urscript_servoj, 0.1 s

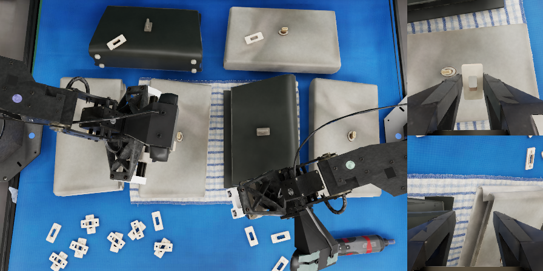R joints 20 1 26 0 35 -84, -139 -61 130, -15 45 -88, -20 86 47, 32. L joints -7 -11 35 -1 33 2, -45 83 163, -6 -54 -84, -99 13 -1, 16. Camera -159 12 778, 21 1 -98, 1 -100 -1
servoj([0.3445, 0.0218, 0.4500, -0.0037, 0.6087, -1.4731]) # right
rq_move(116) # right
servoj([-0.1176, -0.1972, 0.6087, -0.0107, 0.5824, 0.0264]) # left
rq_move(184) # left

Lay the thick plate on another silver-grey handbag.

servoj([0.4457, 0.2027, 0.2466, -0.0046, 0.9179, -1.4420]) # right
rq_move(118) # right
servoj([-0.1511, -0.0241, 0.4040, -0.0032, 0.9069, 0.0135]) # left
rq_move(252) # left
